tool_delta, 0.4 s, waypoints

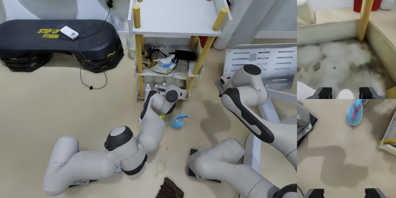R 440 814 414, 1 100 0, -38 0 93, 46. L 182 992 588, 16 77 62, 97 0 -25, 31. Camera 1148, 1 89 46, 100 -1 0

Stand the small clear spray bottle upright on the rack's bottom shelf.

R500500500500500500499 L492500430500500500499
